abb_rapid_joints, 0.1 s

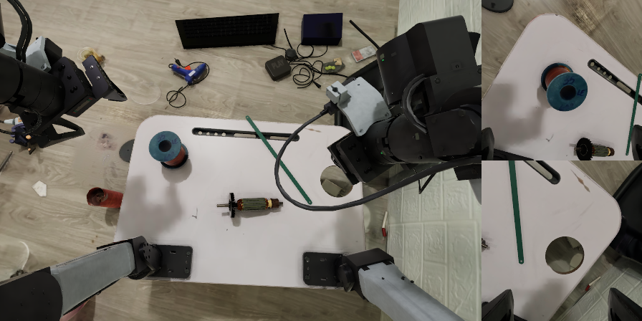R joints 16 71 77 -83 1 -20, 221 -171 474, 23 4 -97, 57 -81 10, 65. L joints 16 84 92 -89 12 -20, 263 269 497, 20 -16 -97, 56 -79 25, 98. Camera 84 4 871, 26 3 -96, 5 -100 -2
T_ROB_R: MoveAbsJ [15.6,71.5,77.2,-82.7,1.2,-20.4], vmax, fine, tool0;
T_ROB_R: g_MoveTo 64.9;
T_ROB_L: MoveAbsJ [16.2,84.1,92.4,-89.3,12.1,-20.3], vmax, fine, tool0;
T_ROB_L: g_MoveTo 98.2;

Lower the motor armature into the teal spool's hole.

T_ROB_R: MoveAbsJ [26.7,72.0,72.8,-81.0,4.7,-21.7], vmax, fine, tool0;
T_ROB_R: g_MoveTo 64.7;
T_ROB_L: MoveAbsJ [19.3,86.3,88.3,-89.2,19.3,-32.6], vmax, fine, tool0;
